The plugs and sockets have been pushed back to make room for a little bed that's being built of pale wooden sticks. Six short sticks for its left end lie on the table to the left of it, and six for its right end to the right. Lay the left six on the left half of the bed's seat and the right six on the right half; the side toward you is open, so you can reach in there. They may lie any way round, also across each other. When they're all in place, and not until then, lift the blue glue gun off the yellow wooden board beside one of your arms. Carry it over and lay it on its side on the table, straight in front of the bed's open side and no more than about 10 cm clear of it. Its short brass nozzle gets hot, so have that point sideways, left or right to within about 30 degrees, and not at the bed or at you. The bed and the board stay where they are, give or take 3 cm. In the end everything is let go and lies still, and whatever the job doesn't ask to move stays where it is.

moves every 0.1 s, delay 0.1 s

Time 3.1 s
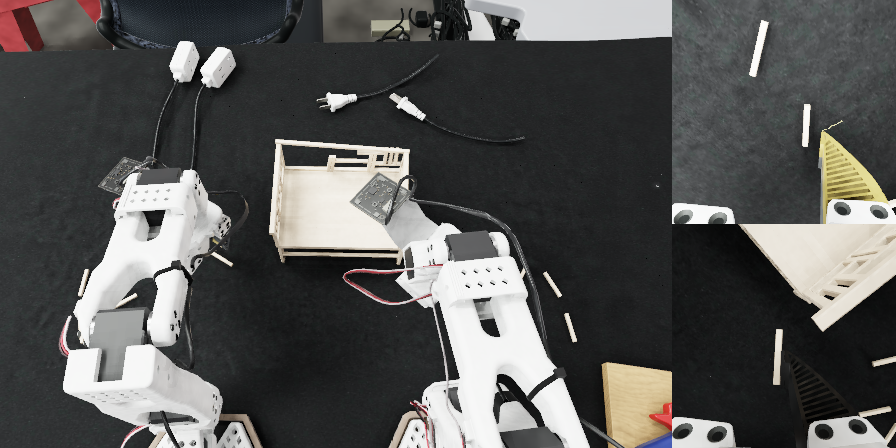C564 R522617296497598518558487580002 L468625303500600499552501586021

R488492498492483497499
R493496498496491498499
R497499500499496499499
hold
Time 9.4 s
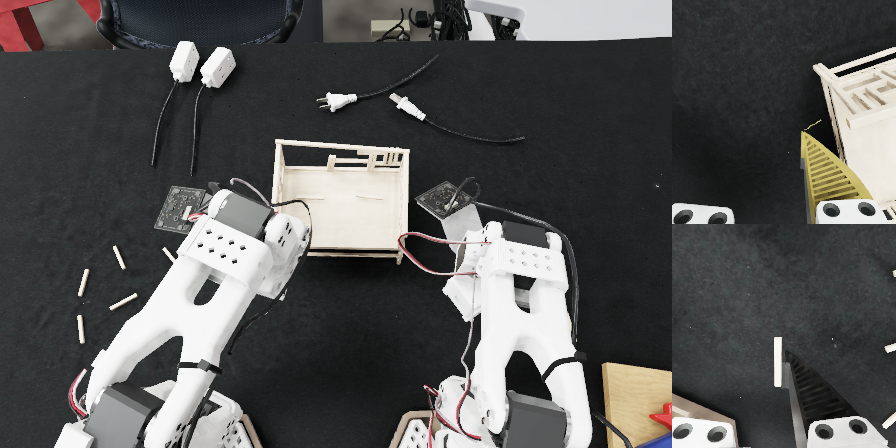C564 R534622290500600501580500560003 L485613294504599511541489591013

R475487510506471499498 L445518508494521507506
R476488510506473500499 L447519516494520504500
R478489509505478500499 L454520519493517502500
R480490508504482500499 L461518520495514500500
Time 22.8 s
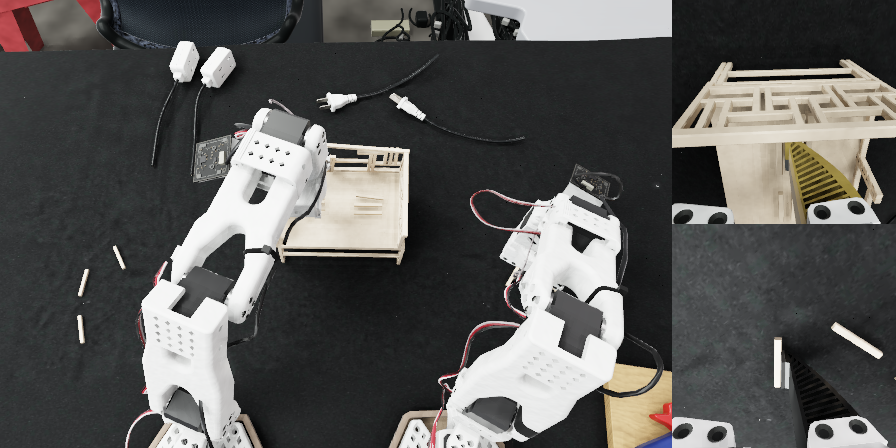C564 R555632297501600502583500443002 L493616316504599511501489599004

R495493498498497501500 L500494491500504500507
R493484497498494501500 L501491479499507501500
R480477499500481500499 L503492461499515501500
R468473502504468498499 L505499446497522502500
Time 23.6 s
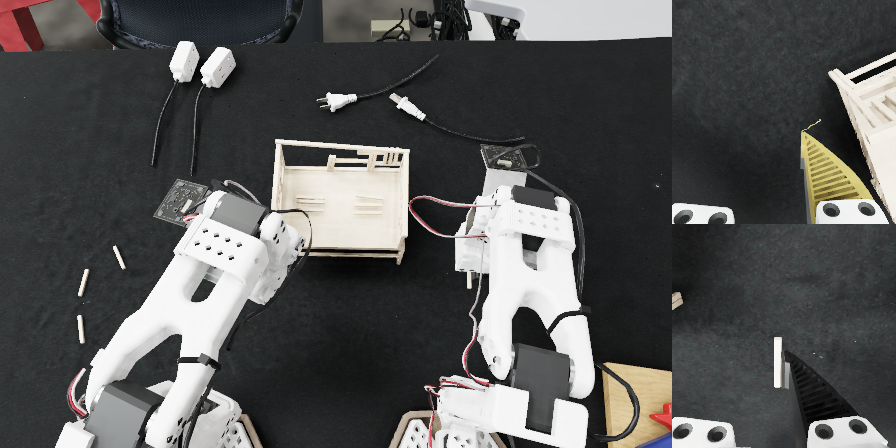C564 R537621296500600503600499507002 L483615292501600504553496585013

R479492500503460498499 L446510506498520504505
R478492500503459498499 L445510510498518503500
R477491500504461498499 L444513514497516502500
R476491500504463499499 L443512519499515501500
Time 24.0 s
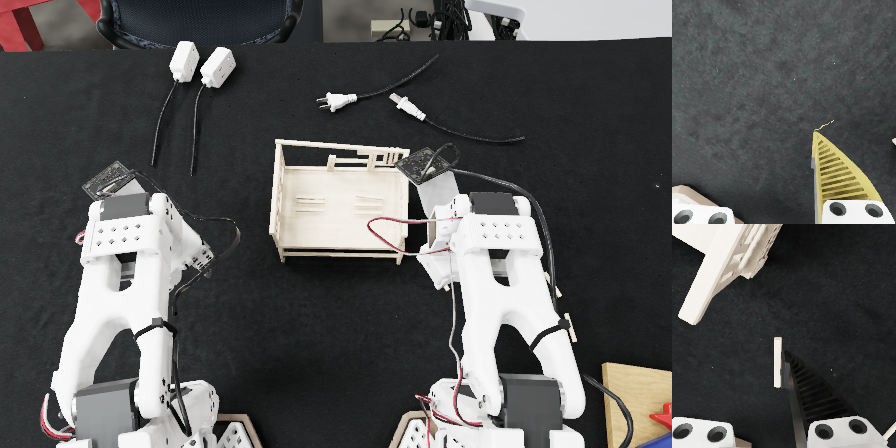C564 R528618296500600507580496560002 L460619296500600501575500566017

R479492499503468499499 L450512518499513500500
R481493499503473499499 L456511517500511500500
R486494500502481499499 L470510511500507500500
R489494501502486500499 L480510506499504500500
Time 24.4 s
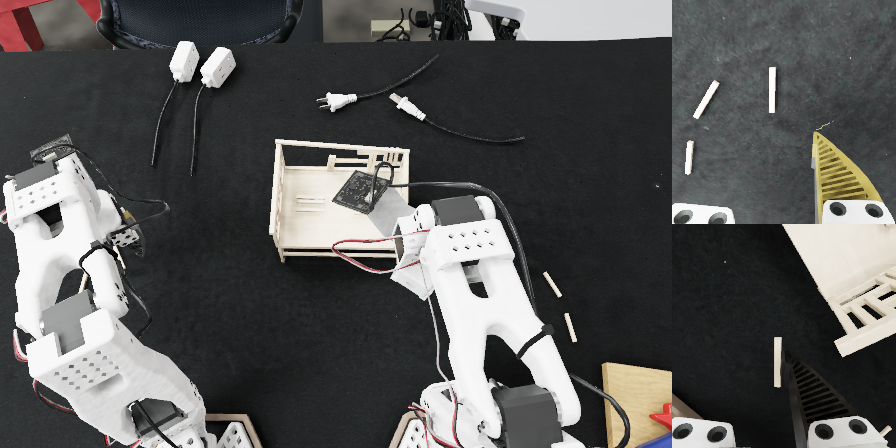C564 R521617296498600508551494586002 L442625303500600500585500552017

R494495501502492500499 L490506502
R497497500502496500499 L496502499
R498498500 L498501499
R498498500 L498501499
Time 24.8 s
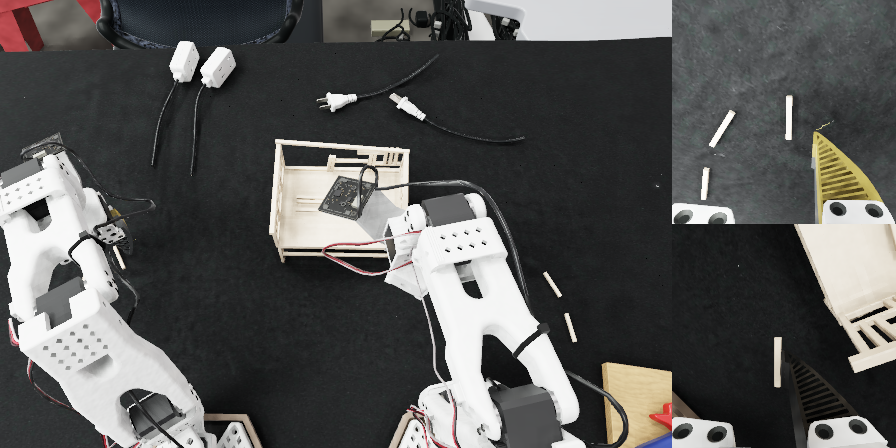C564 R520616296498600508547494588002 L441626303500600500586500551017

R498498500 L498501498
R499498500 L498501498
L498501498
hold
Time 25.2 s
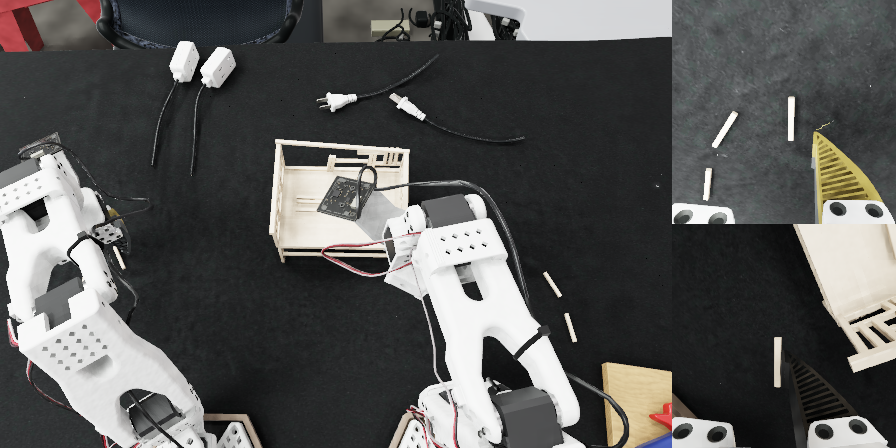C564 R520616296498600510546493588002 L441626303500600500586500551017

hold
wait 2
R489497504501494500499 L499508500
R479494507501487500499 L498515499
R476493521502481499499 L499516499
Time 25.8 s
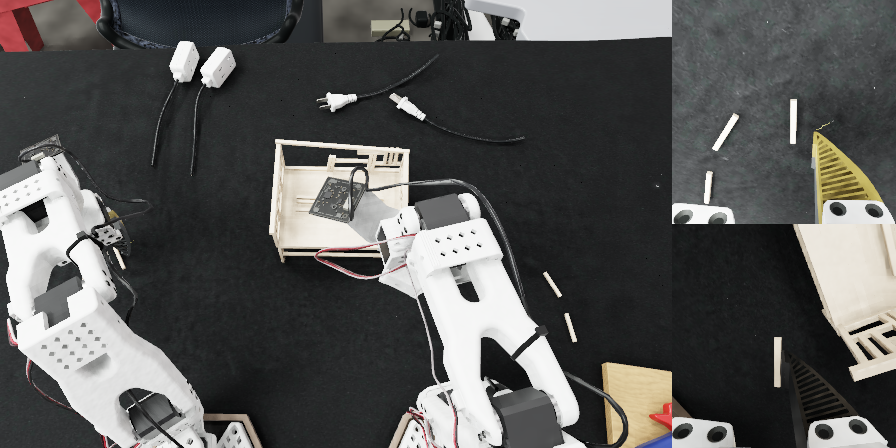C564 R515614297496599512538490592002 L440628303500600499586500551017

R478496533501477498499 L500513499
R488501538501480497499 L500510500
R497505537501485497499 L500507500
R502509526500492498499 L500505500500501500482
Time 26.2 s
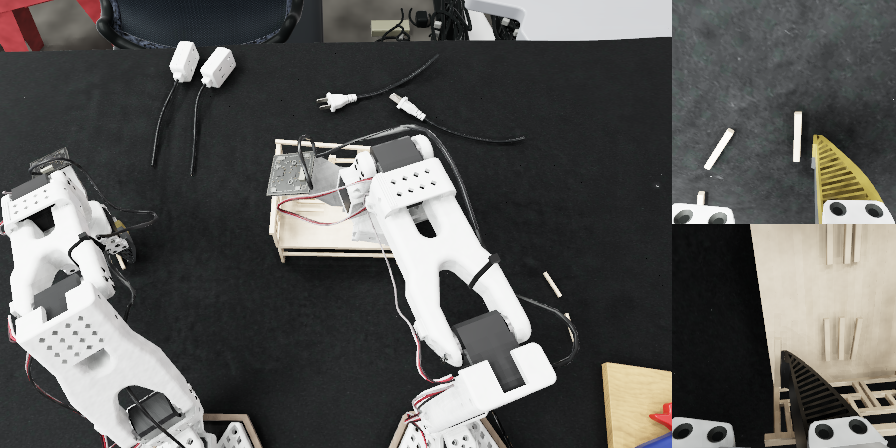C564 R509613311495599513507487599002 L440631303500600500586500551017

R504511517500497499499 L500505500500500500482
R503507508500499499514 L501504498499500499490
R502502503500501500510 L501503498
R501493490499507501507 L504494498499499500500
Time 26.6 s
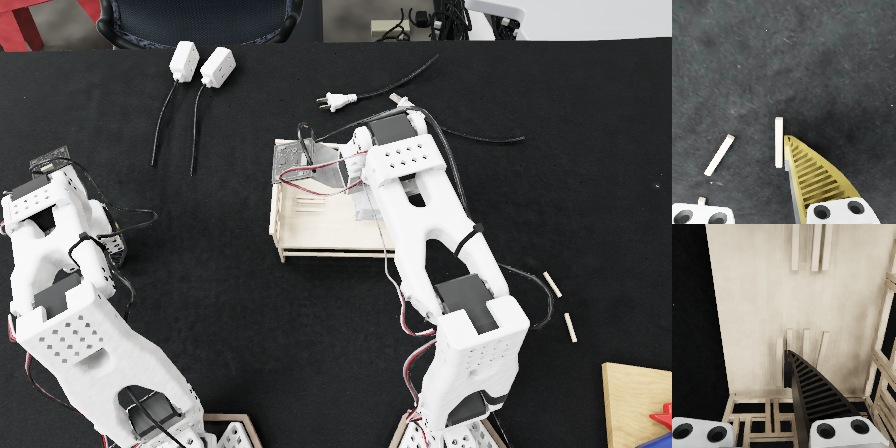C564 R509616314496599512503488599012 L440632303499600501586500551002

R500485479498513502500 L507485497499498499500
R502484459497526503500 L523478496501493500498
R505488443495535504500 L537475497504487502498
R530501456494535501505 L548481494503485501498
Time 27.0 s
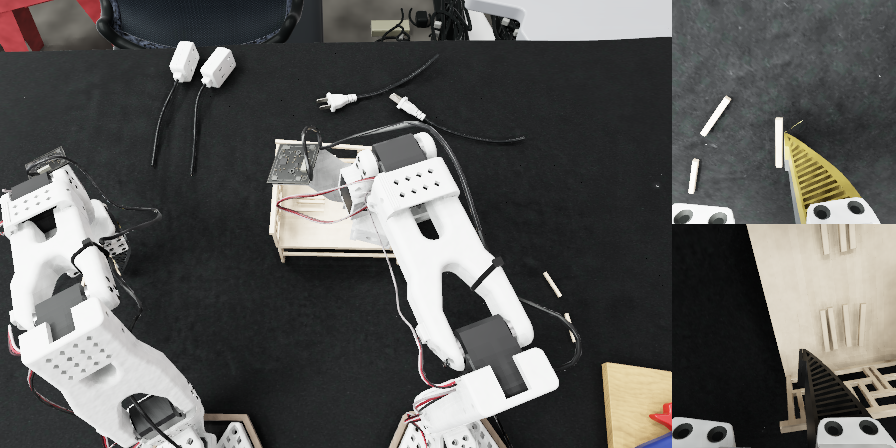C564 R511610300496599510537492592012 L448625301500600500580500560002

R553511477495533499505 L549486493503482500498
R564516491495531498505 L548488493504481499498
R563516499496526499500 L545488493504479498498
R564518502496525500500 L543488494504480497498
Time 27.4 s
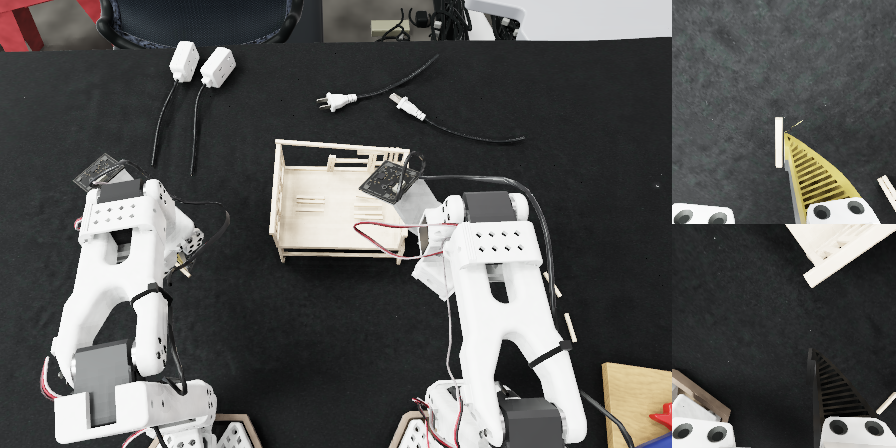C564 R534614294501600506571496570017 L467620299499600504558497581002

R564520503495524501500 L542489494504481497498
R557518504497521501500 L536490495503485496498
R551517504498519501500 L530491495502488497498
R536515503499513501500 L522492497503491497498
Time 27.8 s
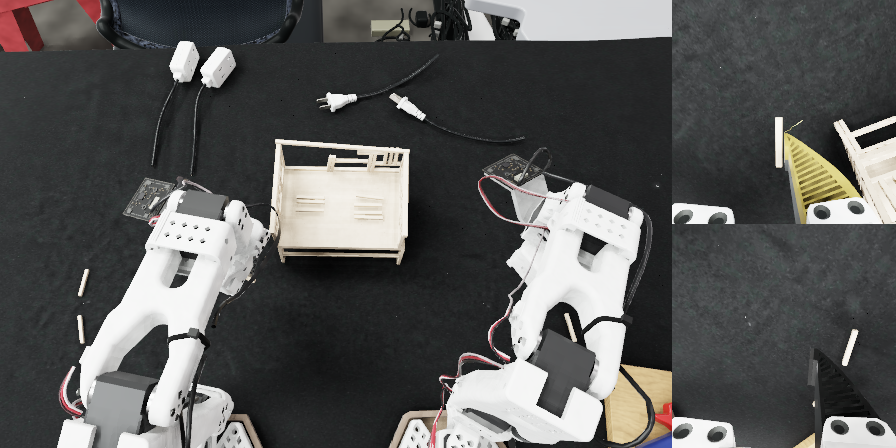C564 R558623296500600500589500545018 L483618296501600505535494593002

R524513502499509501500 L517492500503494497498
R511507501499505501500 L509494500502497498498
R505503500 L504496501
R502502499 L502497500
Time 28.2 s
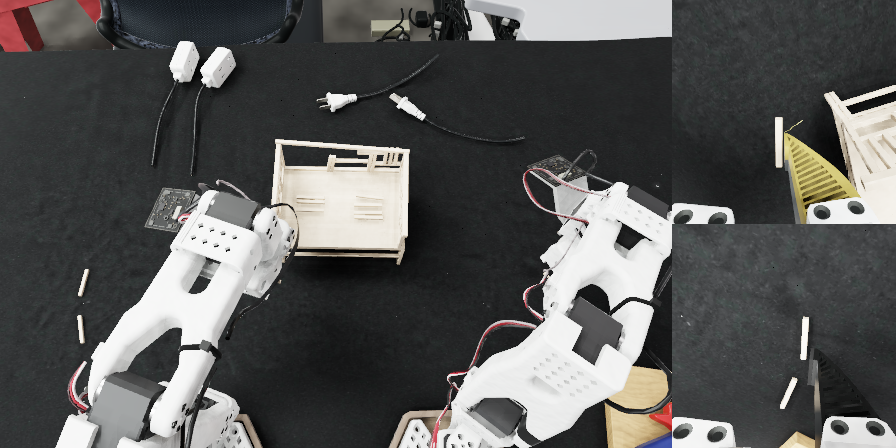C564 R562625297499600499591501541018 L485616296503600508532492595002

R502502499 L502497500
R502502499 L502497501
R502502499 L502497500
L502498500
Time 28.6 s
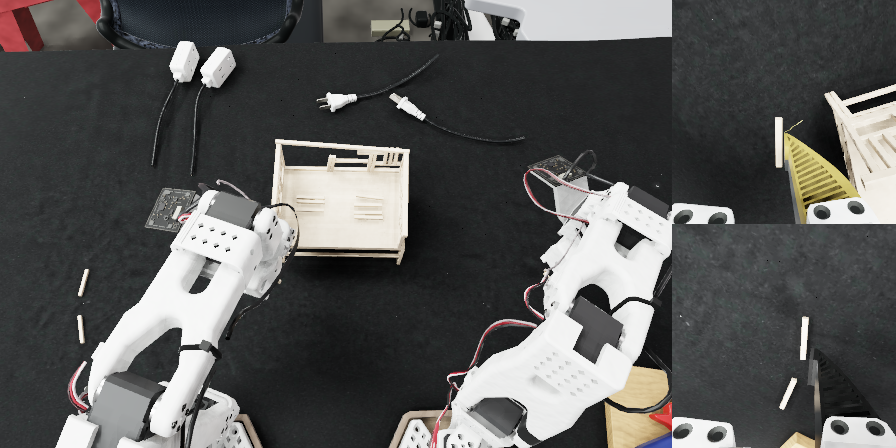C564 R562625296499600499592502540018 L486616296503600507532492595002

hold
hold
hold
hold
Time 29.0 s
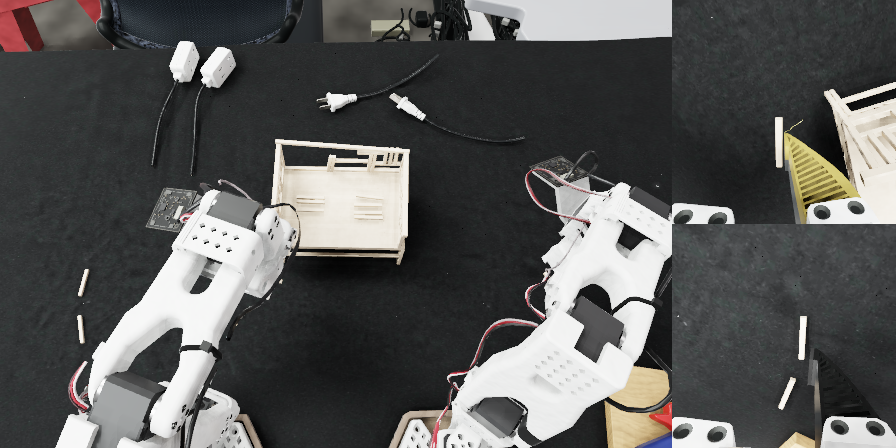C564 R563625296499600499592502540018 L486616296503600508532492594002

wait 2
R501507500501498500500 L513495508501490497498
R502515500501497499500 L525490517502480495498
R500517498 L521496534501482496498
R498514497 L511501548500485498498
R498510498 L503507538499490500498
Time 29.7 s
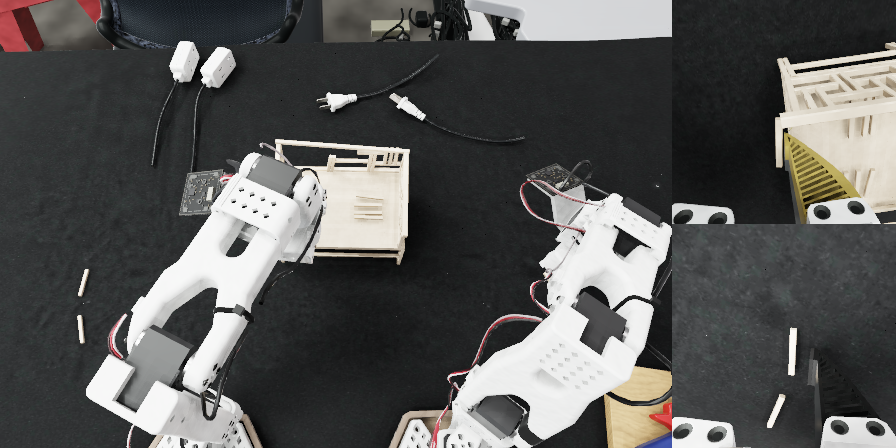C564 R564630297501600501591499541018 L495613309506599512508488599002

R498508499 L497511526501494500498
R499504499499500501482 L496509512500497500514
R498504498499500501482 L497504504499498500509
R497503497498500501491 L499496490499506501507
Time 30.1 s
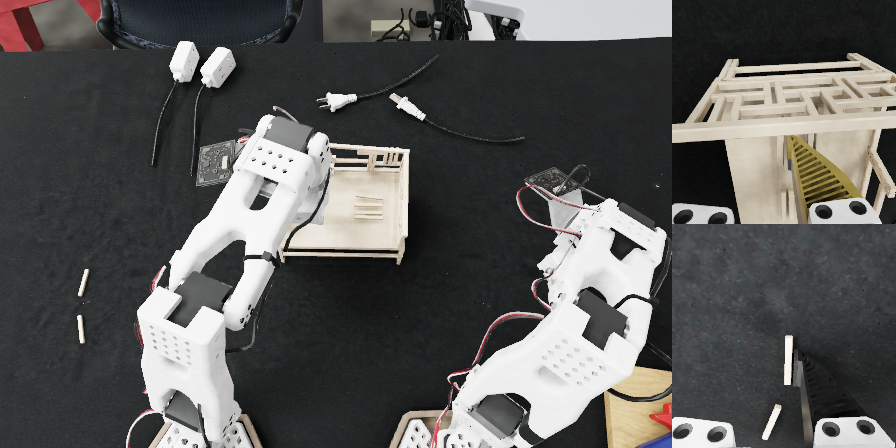C564 R564631298502600502591497541002 L495615315505599513504487599011

R497502497 L499492477498512502500
R495495497498499501500 L494495457498525504500
R493487497499498501500 L490503441496536506500
R480479498500493500499 L471510451496538507505
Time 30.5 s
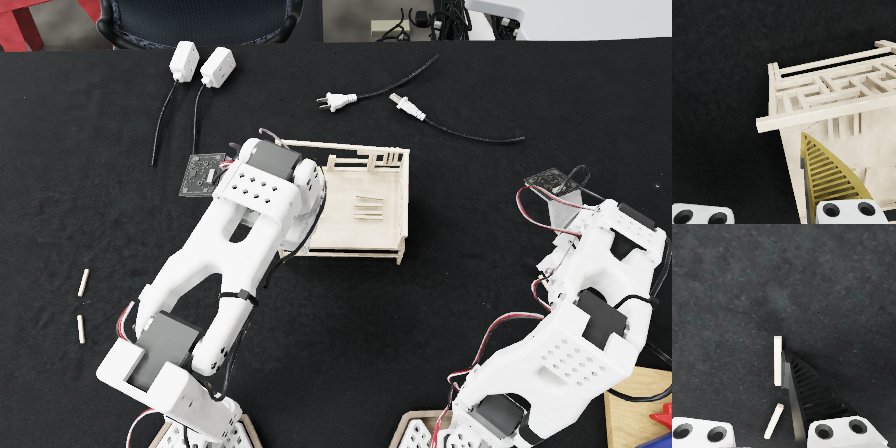C564 R562629296500600500591500542002 L491613297504600508542491590012

R469475501502488499499 L454512469497536507505
R458480501502482499499 L446511482497528506505
R454486500503480499499 L447511487497523505500
R452488499504476499499 L447511489497519504500
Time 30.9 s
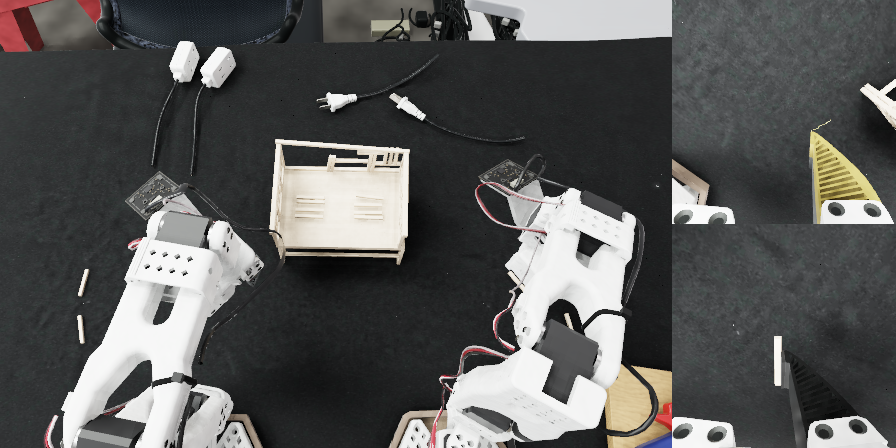C564 R548623296501600502579498561002 L473616289500600504574497567017

R452488499504472499499 L447511489497517503500
R454488499504473499499 L445512490497517501500
R457489499504476500499 L443514489496516500500
R465490499503480500499 L447513491498514500500
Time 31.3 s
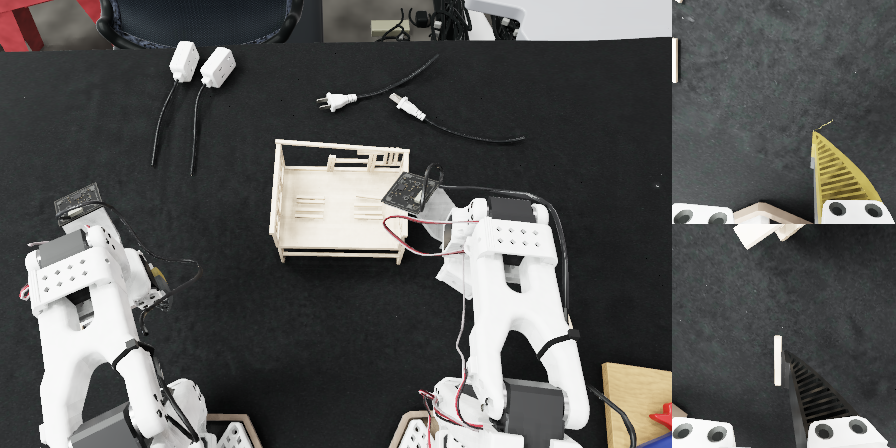C564 R529618296500600508552493585002 L450621285500600501589500545017

R471491499502484501499 L451512492498513499500
R478493500502489501499 L465512494499510499500
R484494501503492501499 L476511497500506500500
R491496500502496500499 L489507498
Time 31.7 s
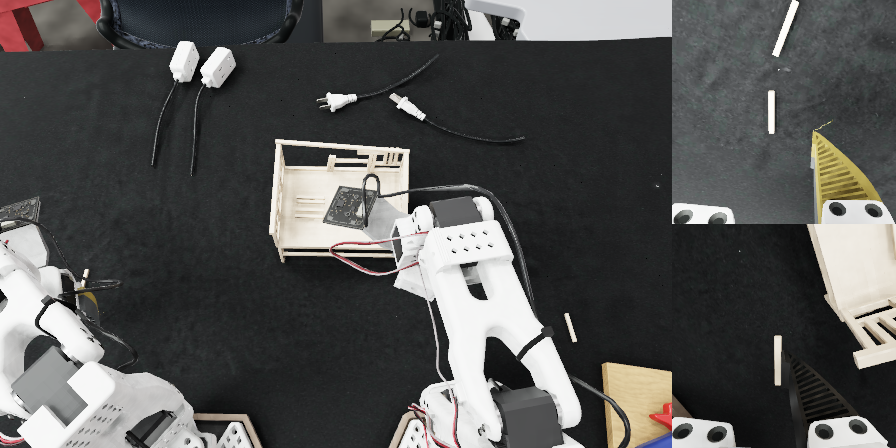C564 R520617296498600508537493593002 L436625283501600500595499531017

R496497500 L496504498
R498498500 L498502498
R499498500 L498502498
R499498500 L499502498
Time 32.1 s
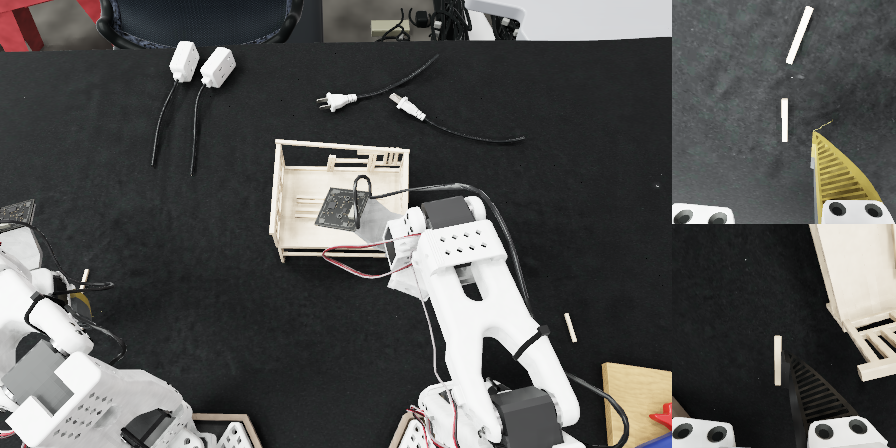C564 R520616296498600509536493593002 L435625283501600500595500530017

R499498500 L499502498
L499502499
hold
hold
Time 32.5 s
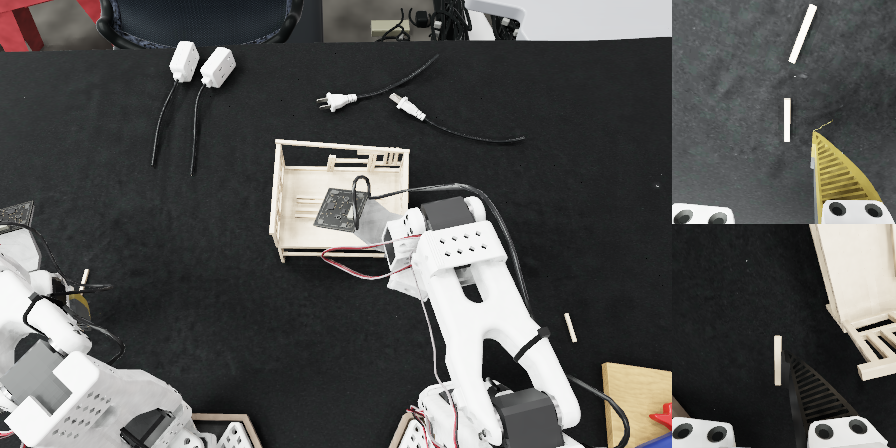C564 R520616296498600509536492593002 L435626282501600500595500530017

hold
R485496506501492500499 L499507500
R470493512502484501499 L498515499499500499500
R475496529501481499499 L500516498
R487501544501480497499 L501513499
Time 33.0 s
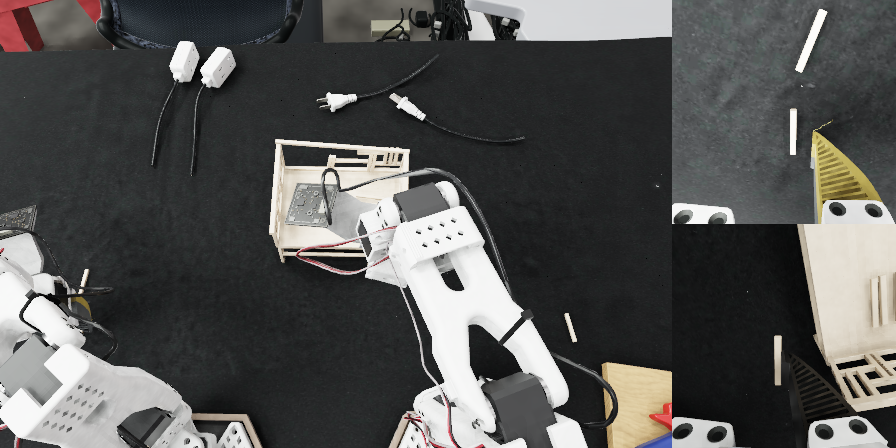C564 R511613302495599513518488598002 L434630282501600500595499530017

R496507538501486498499 L501509499
R503512525500493498499 L501507499
R503508511500496499514 L501505499500500500483
R503504503499499499510 L502504499500500500482
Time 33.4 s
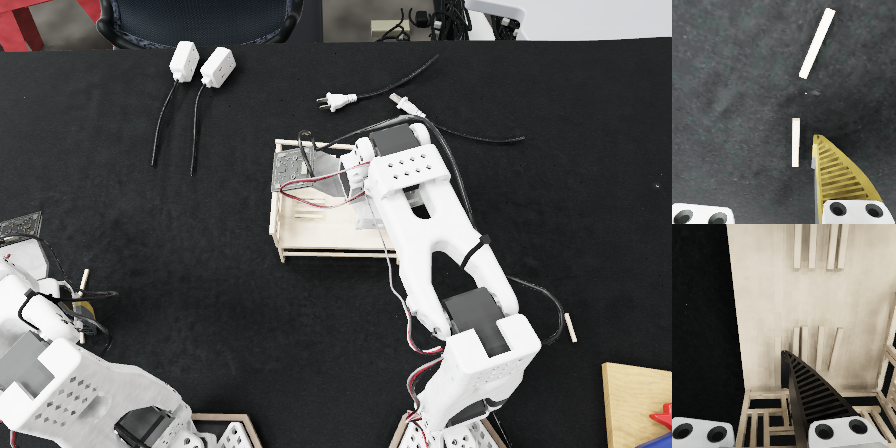C564 R510616312496599512503488599004 L433631283499600501595501530010

R500495492498507501507 L503504498499500498490
R498488482497514502500 L503503498
R499489464496528503500 L508492499499498498500
R501495450493538503500 L513481500499496498500
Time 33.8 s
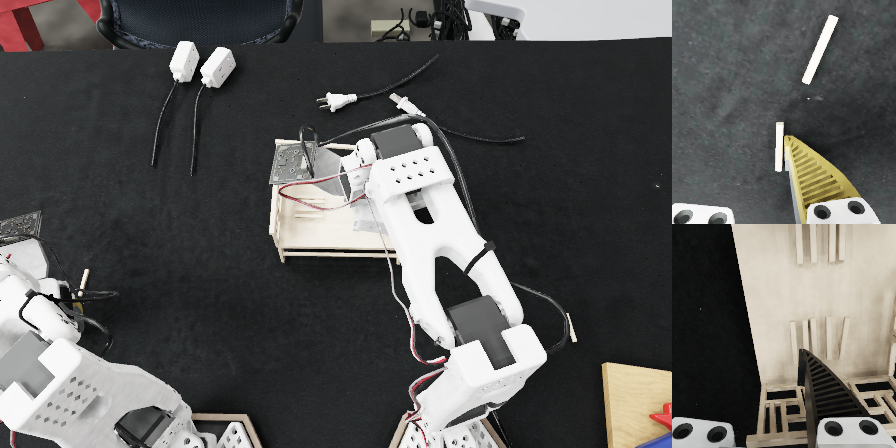C564 R509612306496599512527490596012 L434632282500600500595500530003

R524504456493540501505 L532477506500489500498
R544510468495539500505 L546477514503482503498
R554513478496536499505 L553484513502481501498
R554513485497530499500 L550488512503480500498
